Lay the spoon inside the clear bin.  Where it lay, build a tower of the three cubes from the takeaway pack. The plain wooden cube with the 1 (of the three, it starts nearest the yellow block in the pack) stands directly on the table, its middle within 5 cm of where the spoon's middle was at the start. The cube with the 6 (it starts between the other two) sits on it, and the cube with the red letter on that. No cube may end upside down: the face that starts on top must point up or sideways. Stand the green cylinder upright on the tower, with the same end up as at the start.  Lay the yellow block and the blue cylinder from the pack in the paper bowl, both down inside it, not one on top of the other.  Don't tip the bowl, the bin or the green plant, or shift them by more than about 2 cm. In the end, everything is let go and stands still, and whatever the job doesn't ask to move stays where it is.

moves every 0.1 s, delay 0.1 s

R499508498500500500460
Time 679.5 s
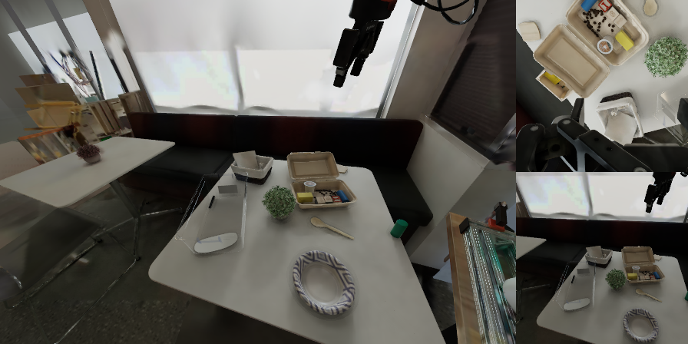C534 R552520370496597524429514431087e636443266

R499515496500500500460
R499530490499499500460
R498541486499499500465
R497556480498497500474
R497566475496496500483
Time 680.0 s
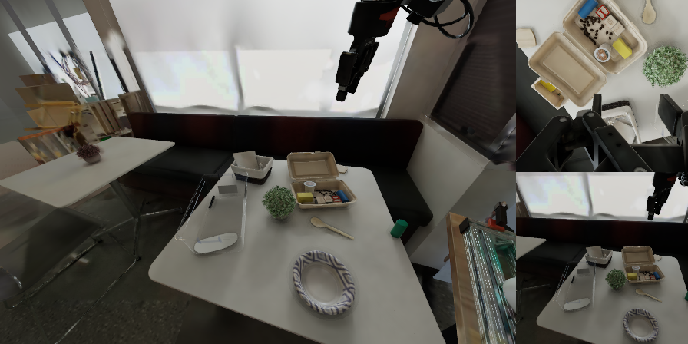C534 R553531366497598522430514430048e635443267

R498574473494496500492
R498578473493495500500
R498580475493495500500
R498581477492494500500
R497582480492493500500
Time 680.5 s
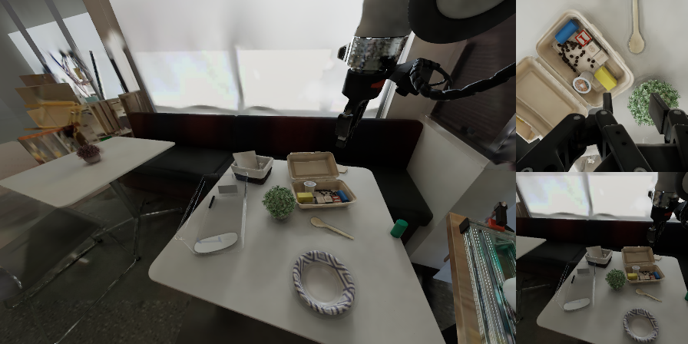C534 R553560356500599514435510425040e629442274

R497582483492493500500
R497582487492493500500
R497583490492493500500
R497577494493495500500
R496572497494496500500
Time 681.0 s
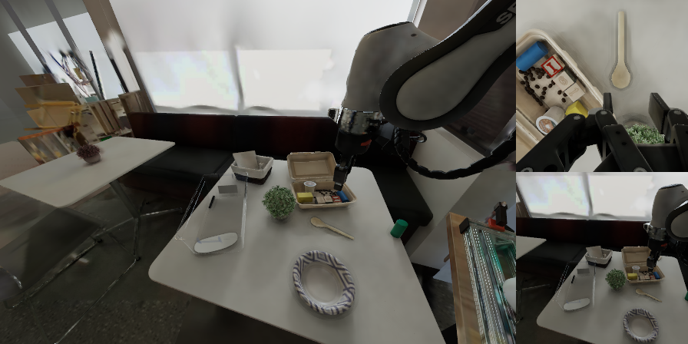C534 R554590350501600503441503419040e614444289

R496561500496497501500
R495552503498498501500
R495539503
R496529502
R495517503
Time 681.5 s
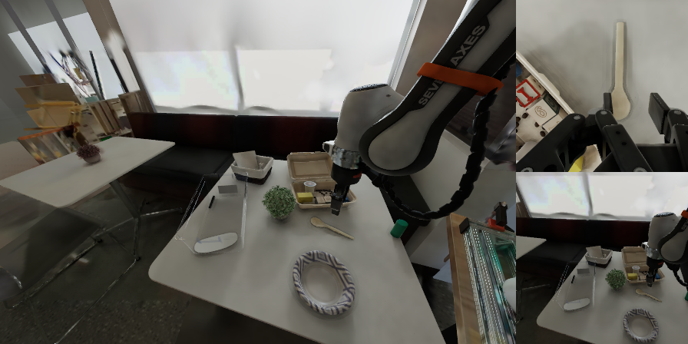C534 R555609348502600499443500418040e601450302

R494507503
R493501504
R493499504
R494499503
R495499502
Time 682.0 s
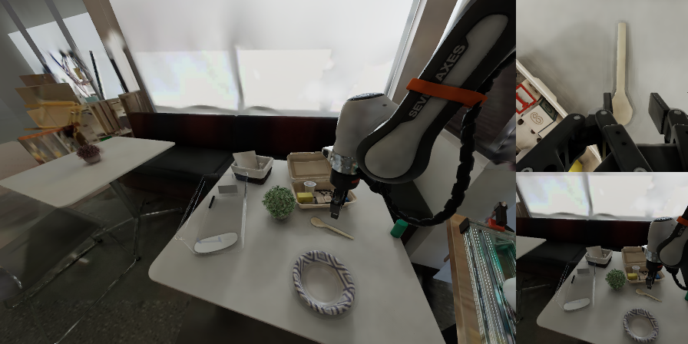C534 R555611348502600499443500418040e599452304

R495499502
R495499502
R495499502
R495499502
R495500502
R496500501
R498500501
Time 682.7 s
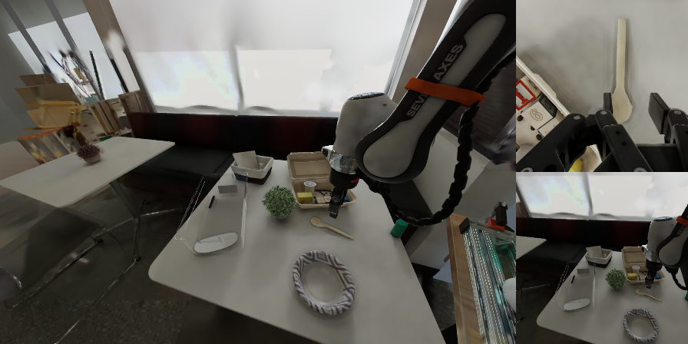C534 R554611349500600500443500418040e598452304

hold
hold
R498508502
R497515504
R497525503
R498532503
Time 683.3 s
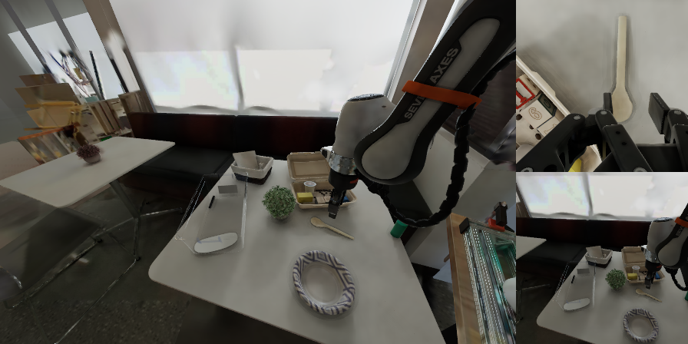C534 R554613349500600500443500418040e596454306

R498537502
R498539502
R498538502
R498536502
R500529501
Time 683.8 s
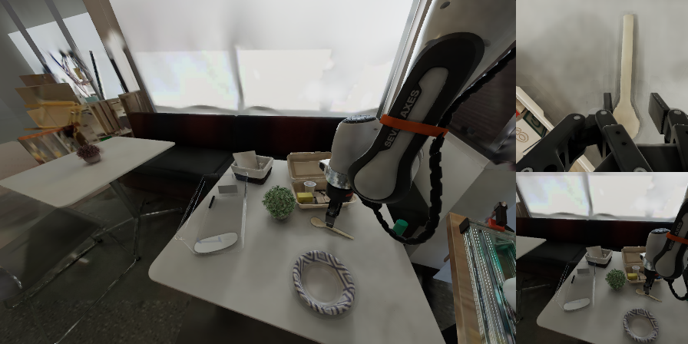C534 R554626349500600500443500418040e589461313

R501522500
R501513500
R500506501
R499502501
hold
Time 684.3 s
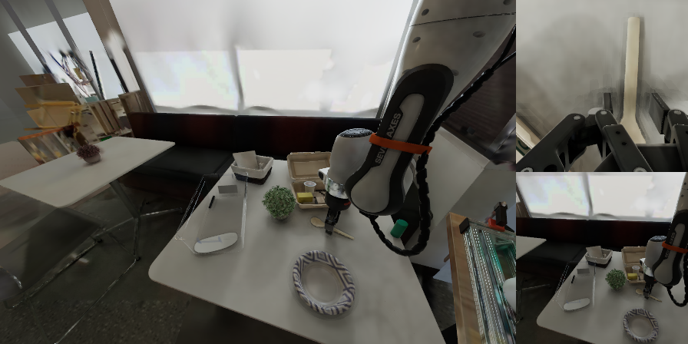C534 R554631349501600500443500418040e585465316

hold
R500500501500499501460
R500500501500499501460
R501500500500500500463
R501500500500500500472
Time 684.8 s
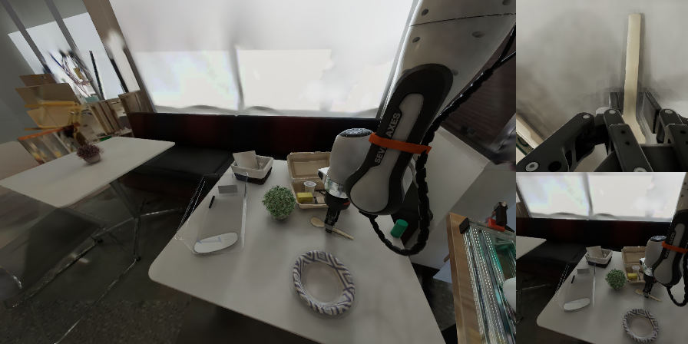C534 R554631349500600500444500417019e585465317

R501500500500500500481
R501500500500500500488
R501500500500500500488
R502491498500500500488
R504482497
R501464497
R499448497499501500490
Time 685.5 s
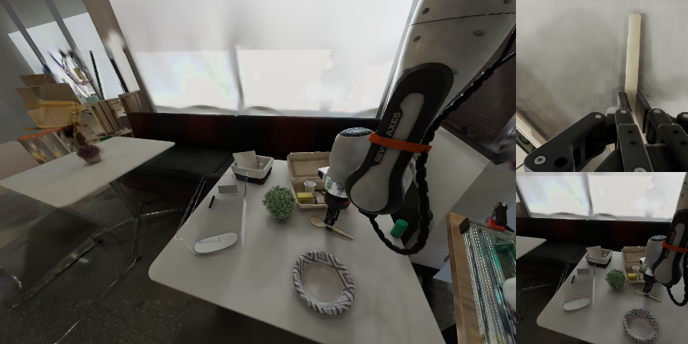C534 R553629350499600501444500417012e587463314

R486432499499504499490
R474422501498506499490
R456424504499510499490
R443431508499513498490
R434444512499515498490
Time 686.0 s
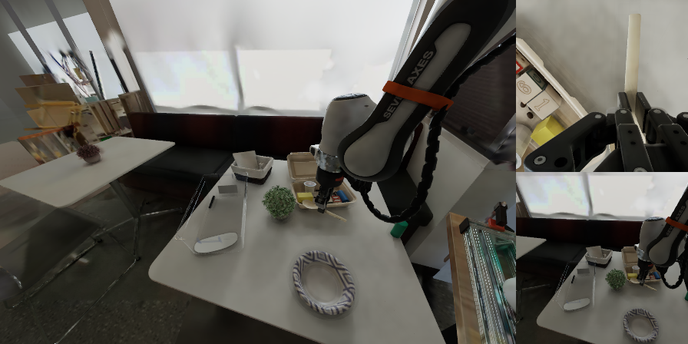C534 R540606353498600501439499421012e594454305

R429457515499516497490
R427469519499517497490
R425477522499517496490
R423485525499517495490
R421491527499517495490
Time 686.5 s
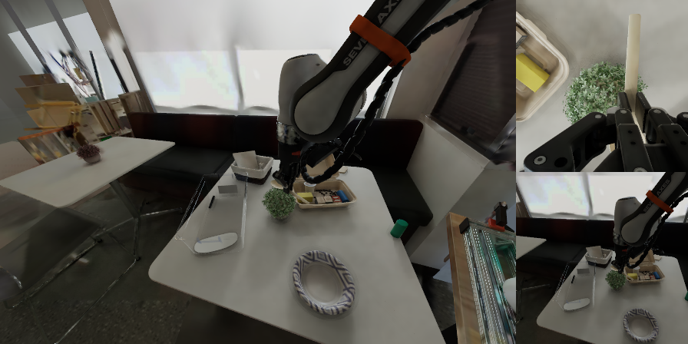C534 R511590358496600500426497433012e590456302

R418497528499517495490
R417502529499517495490
R416512529500517495490
R416520529500517495490
R421537528500517496490
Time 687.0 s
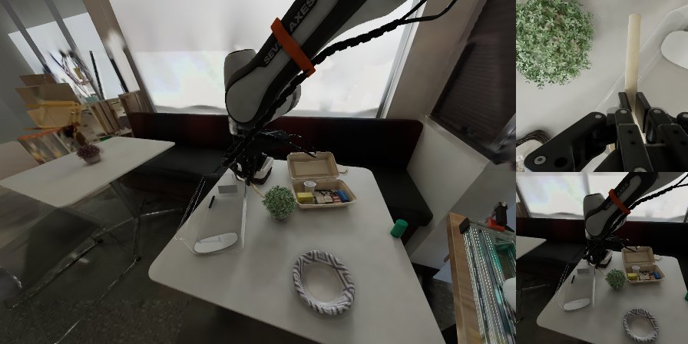C534 R480589365497600499415497447012e574472309

R425550528500518496490
R438565525500516496490
R448573523501514496490
R462569519502511497490
R471561516503508498490
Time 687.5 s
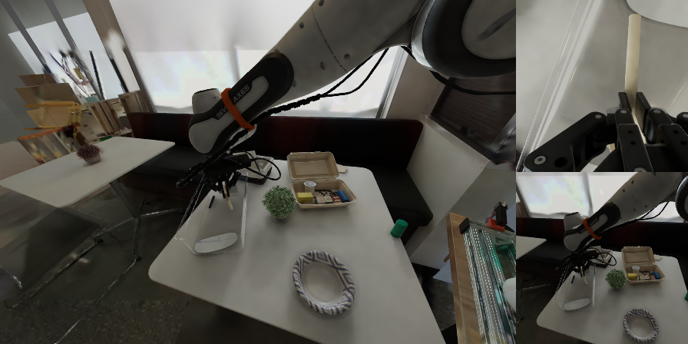C534 R460612371499600497408498461012e559502315

R482546511502506498490
R490536507502504498490
R495524505502504498490
R499515504502504497490
R502509503502504497490
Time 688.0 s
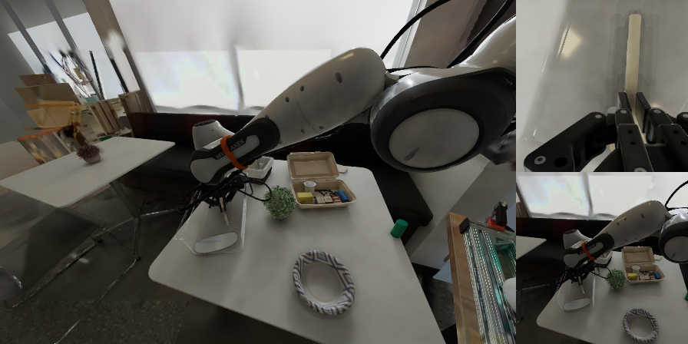C534 R455628373498600498407497463012e556524317

R505506502502503497490
R506502502501503497490
R505500502502503497490
R505498502502503497490
R505498502502503497490
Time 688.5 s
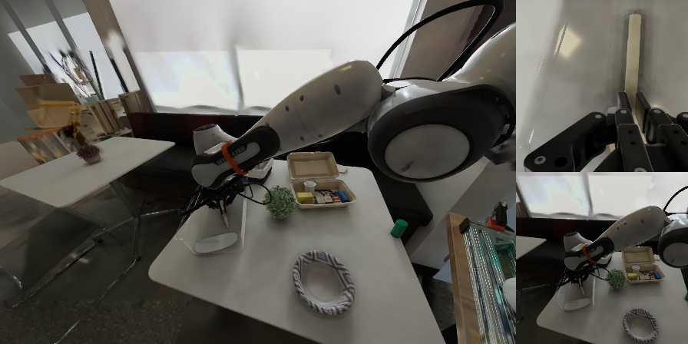C534 R455630372498600498407497463012e556527316

R505498502502503497490
R505498502502503497490
R505498502502503497490
R504498502501503497490
R504498501501502498490
R503498500
R503498500
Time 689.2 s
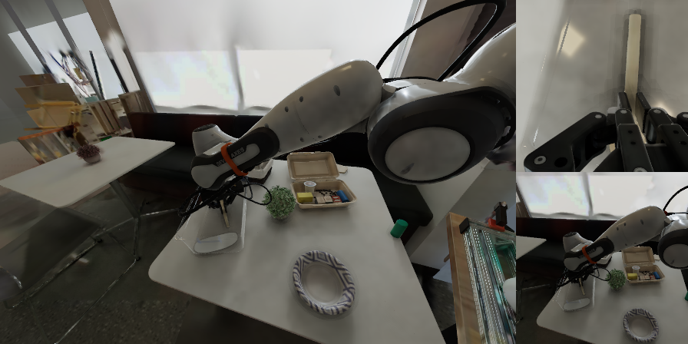C534 R456630373499600500406499465012e555527316

R503499500
R503499500e500501500
R503499500
R502499500
R502499500
R502499500
R502499500
R502499499
R502499499
R502499499
R502499499
R502499499
R502499499
R502499499
R502498499
R501498499
R501498499e500501501
R501498499499500499534
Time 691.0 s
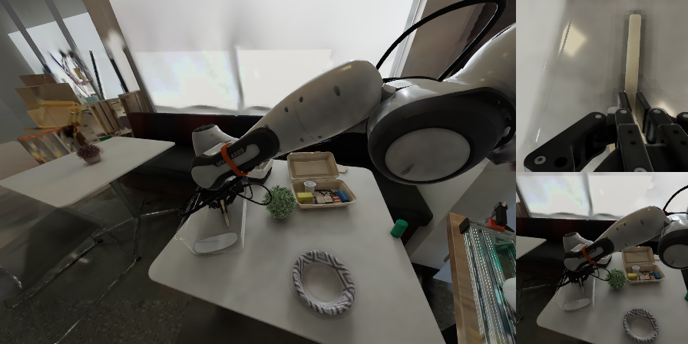C534 R456630373500600500406500466012e555527316

R501498499499500499534
R500498500500500500532
R499498501500500500524
R501489500500500500516
R502481499500500500507
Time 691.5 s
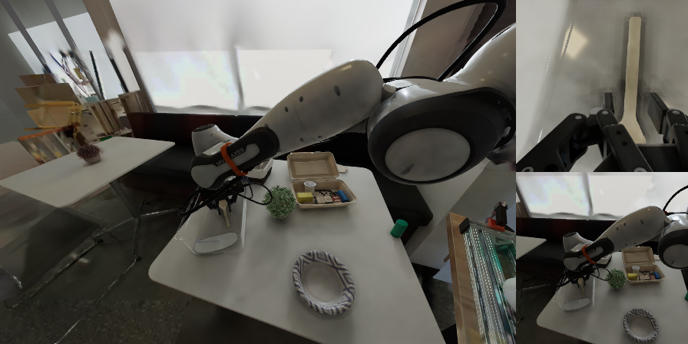C534 R457630373501600500406501466046e555525316

R504464499500499500500
R506450498
R517436499500492500500
R529427499500487499500
R549430501500477499500
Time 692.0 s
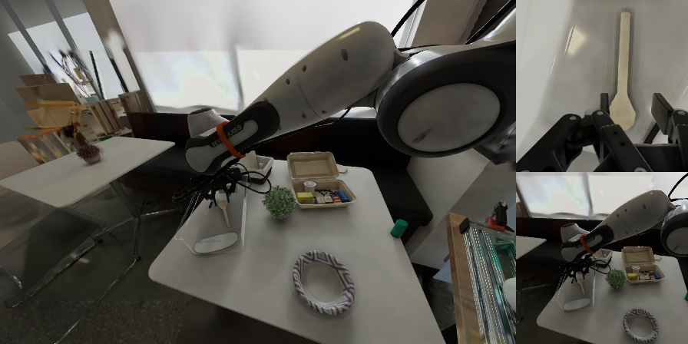C534 R457613374499600500407499463045e558511316

R564436504500470499500
R579451506500464499500
R588463503500461500500
R592475500500460501500
R593482497501459501500
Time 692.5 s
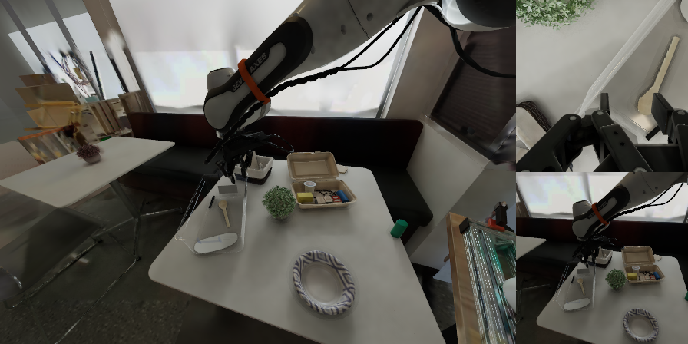C534 R481594381501600498426500433045e569482316

R592487496501459502500
R590490496502459502500
R588496498502458502500
R586501500503458503500
R578515501503460503500
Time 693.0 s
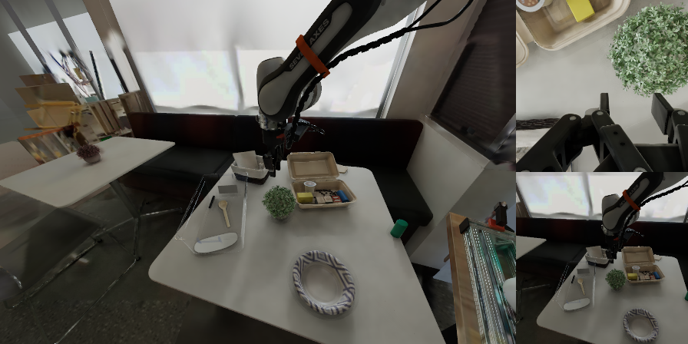C534 R516593384503600497463498407045e586465317

R572526502503461503500
R552539502504468503500
R533547503504474503500
R512547502504482503500
R497545502503487503500
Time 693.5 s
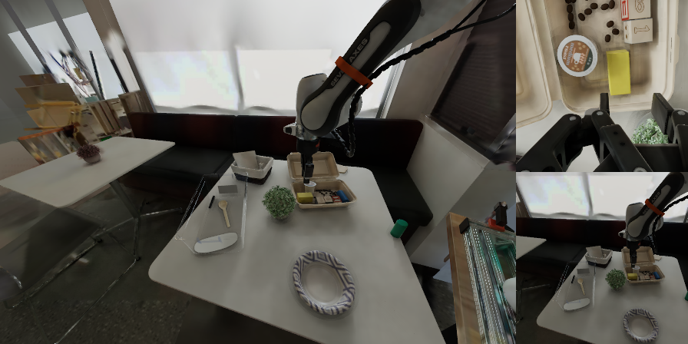C534 R541609384503600497494497400045e594463321

R490537502503490503500
R489529502503491503500
R488517504503492503500
R487508506504493504500
R486502507504493504500
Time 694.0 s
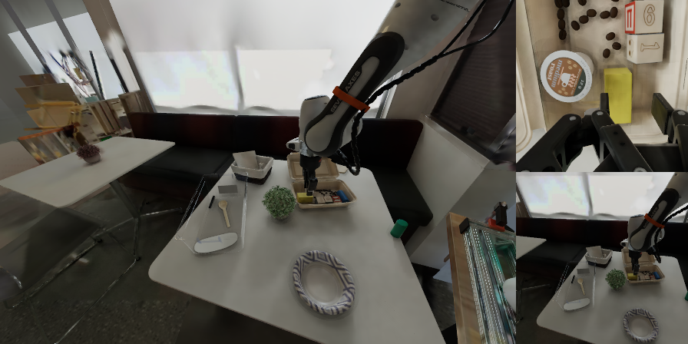C534 R542618383503600497496497400045e592467324

R486500507504493503500
R487500506503494503500
R487500506503494503500
R487500506503494503500
R487500506503494503500
R487500506503494503500
R489500505502495503500
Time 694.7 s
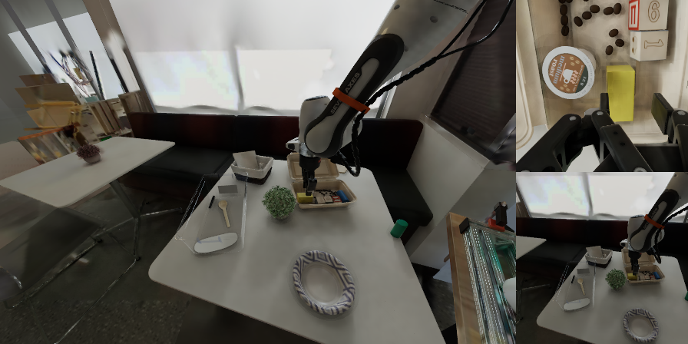C534 R540617384502600499499499400045e592467325

R493501504502496502500
R497502504
R498502503
R498502502
R498501502
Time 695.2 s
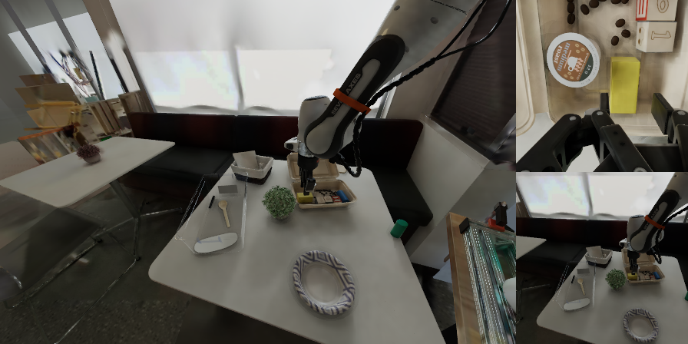C534 R539617384500600500502500400045e592468326

R498501502
R499501501
R499501501
R499501501
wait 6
R498506502500501500500
R497512503
R497519503
R497523503500502500500
R500521501
R502517499
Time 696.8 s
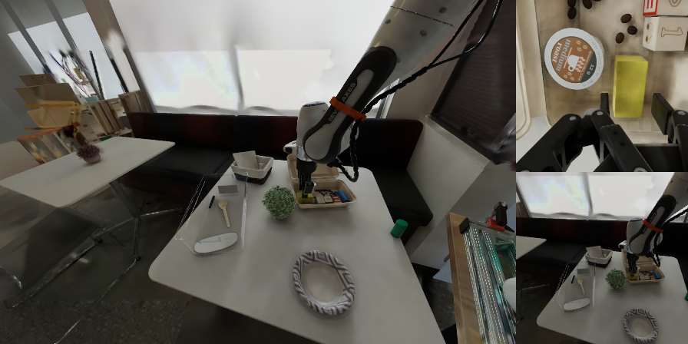C534 R538623385499600500502500400045e590471328

R502510500
R502504501
R502500502
R502499502
R502499502
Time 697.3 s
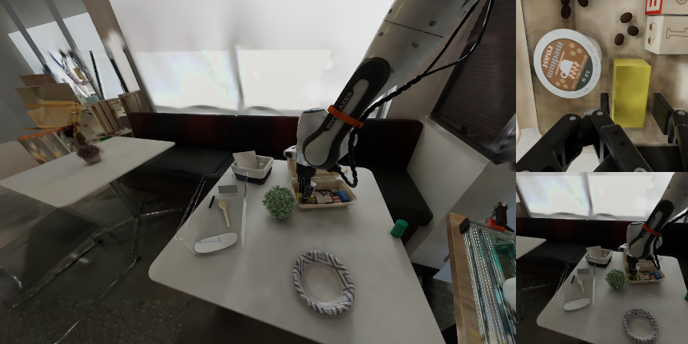C534 R538626385499600500502500400045e589474329

R502499501
R502499501
R503499501
R503499501
R503499501
R503499501
R503499501
R502499501
R502499501
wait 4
R500499499500501499460
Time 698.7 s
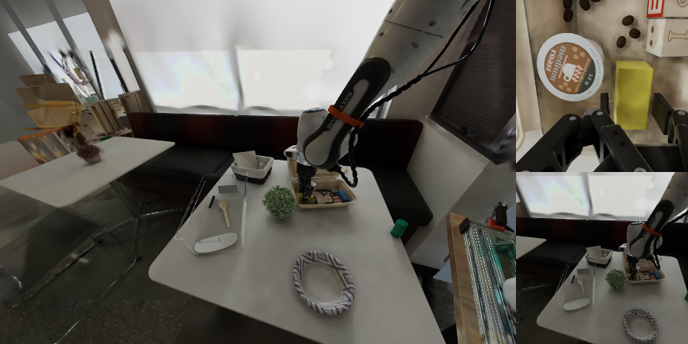C534 R538626385499600500501500400045e589474329

R500499499500500499460
R500499499500500499460
R500499499500500499467
R500499499500500499471
R500499499500500500471
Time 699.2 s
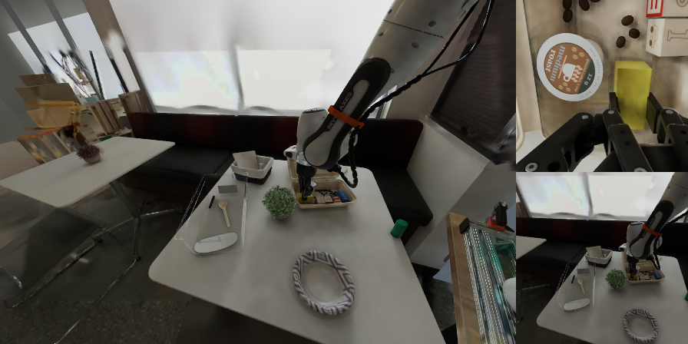C534 R538626385500600500501500400029e589473329

R500499499500500500471
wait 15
R503490498
R506481497
R509464496
R513450495
R513444480498498499490
R511442465498496499490
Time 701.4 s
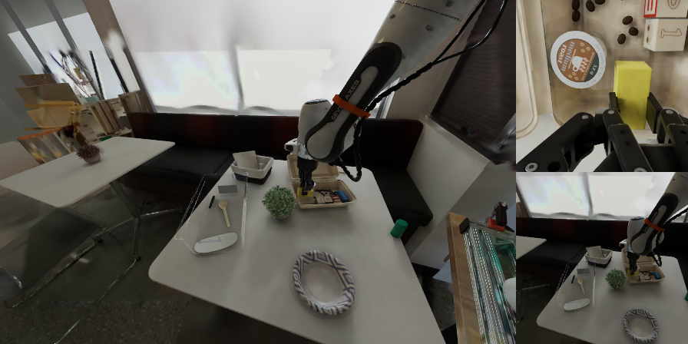C534 R539615386499600503501503400029e592466323

R506455440498489499490
R502468421498484499490
R500483409499479499490
R499492406501477499490
R498499409503475500490
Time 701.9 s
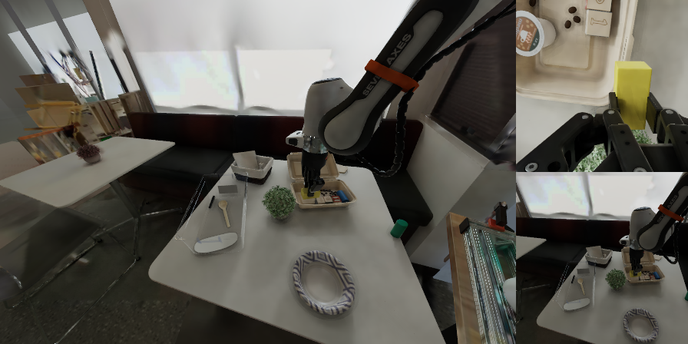C534 R537604360499600502518502402029e597455310

R497503412503475501490
R496507415503476501490
R494510416503477501490
R492515420503479501490
R490519423503480501490
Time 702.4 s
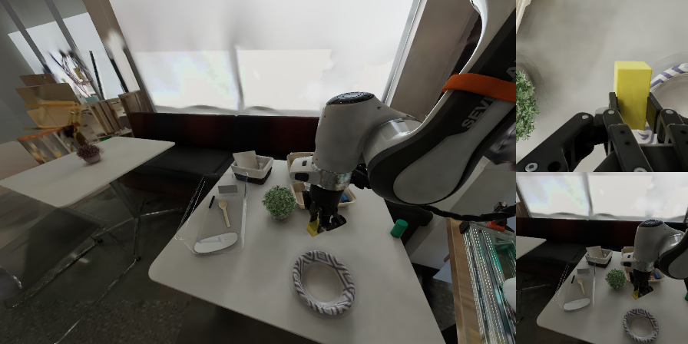C534 R534608325498600505547505412029e595451299

R490526438502485501490
R490533451501489501490
R490538473501494501490
R491542489500497500490
R491536501
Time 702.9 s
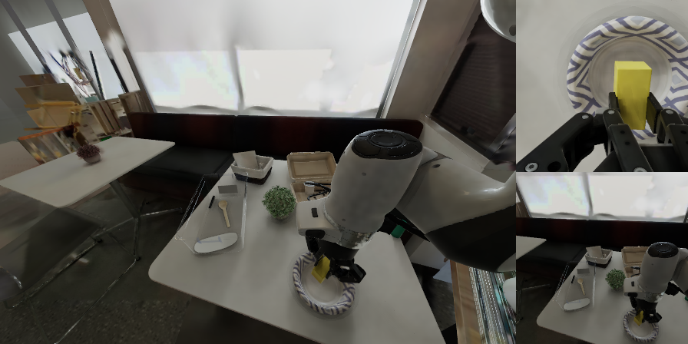C534 R532617305495600507559508420029e586455293

R490530507
R492524508
R494520507
R495514505
R495511504
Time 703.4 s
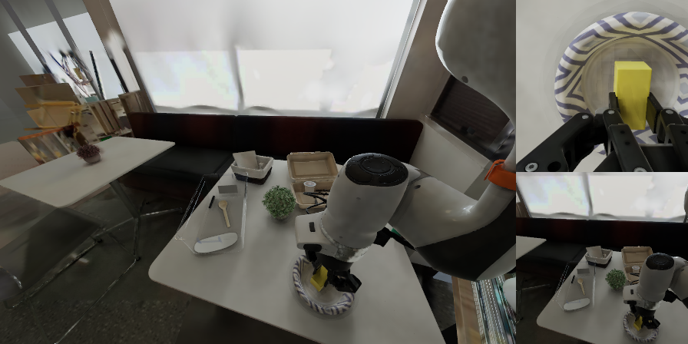C534 R532624305496600506559507420029e578460293

R494508504
R494506505
R494506505
R494506505
R494506505
R494506505
R494506505
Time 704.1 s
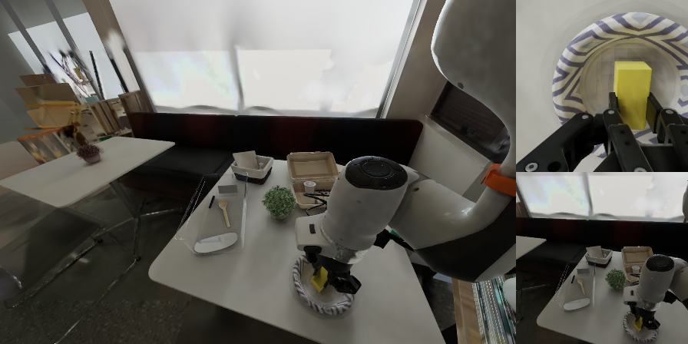C534 R532625305496600506559508420029e577461293

R495506504
R496505503
R498503501
hold
hold
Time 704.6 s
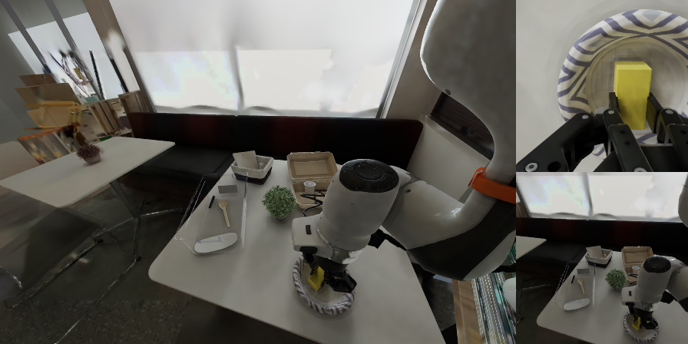C534 R530626306496600507560508420029e576462294

hold
hold
R500499500500500500514
R500499500500500500509
R500499500500500500509
hold
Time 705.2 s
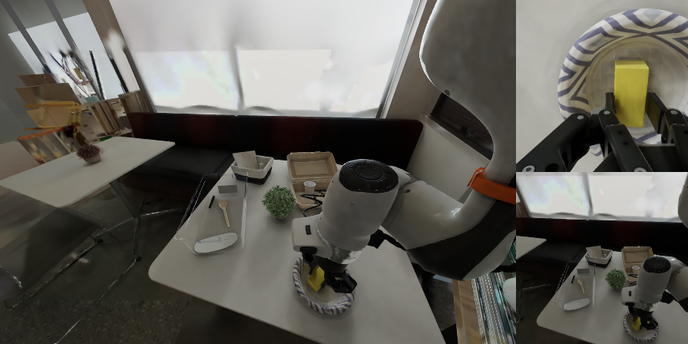C534 R530626306496600507560508420038e576462294

R503490499
R505481498
R508467502
R512454506
R519451531499505498500
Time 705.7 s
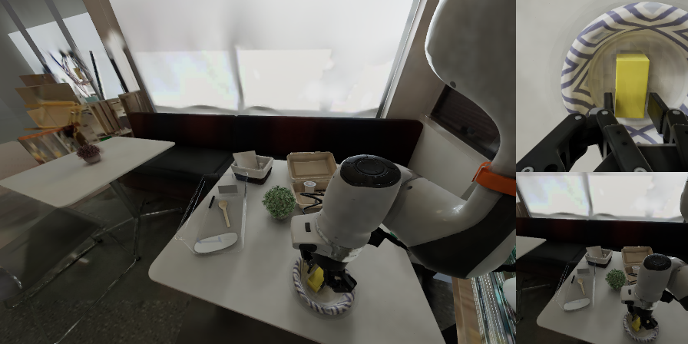C534 R529620307494600506558508419038e583458296

R525452554497509497500
R532462572495514496500
R537473580492517495500
R538483579490519494500
R533490575489520495500
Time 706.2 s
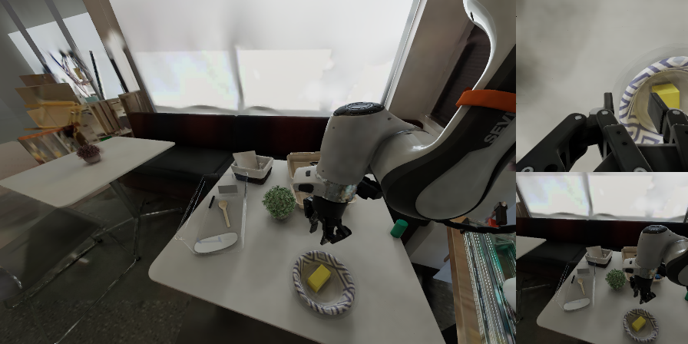C534 R538609333497600502541503409038e597452304

R526494573488520495500
R522497571487521496500
R518503571486520497500
R517508572486520498500
R515518566488516499500
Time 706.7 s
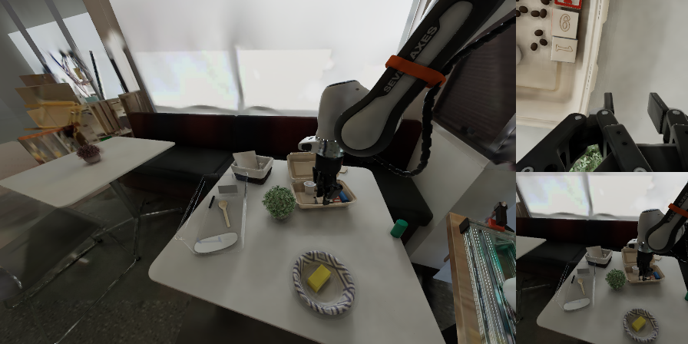C534 R549606365501600492512492401038e603455315

R512525559489512499500
R504535536491506500500
R496541517492502501500
R492539500494499501500
R491533493495498502500
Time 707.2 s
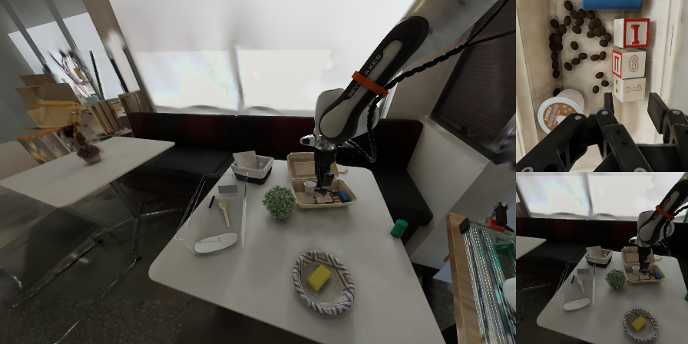C534 R554618380502599485499485401038e603465329

R494523492497498502500
R496516493498498502500
R497508495
R497503496
R497501497
